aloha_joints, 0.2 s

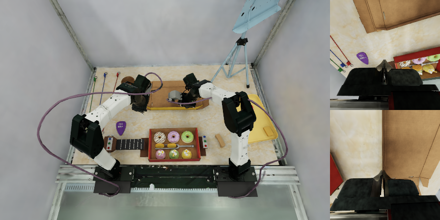R joints 27 115 84 -40 -18 -62, 381 -81 47, 11 43 -90, 99 -1 12, 2. L joints -27 92 76 -54 -5 -12, 305 162 132, 33 -8 -94, -25 -97 0, 0. Camera -162 0 960, 50 4 -87, 1 -100 -4
[-0.475, 1.613, 1.326, -0.944, -0.081, -0.207, 0.00, 0.478, 2.012, 1.472, -0.699, -0.316, -1.075, 0.03]

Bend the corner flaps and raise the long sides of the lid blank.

[-0.475, 1.613, 1.326, -0.944, -0.081, -0.207, 0.00, 0.519, 1.924, 1.371, -0.773, -0.368, -1.021, 0.00]
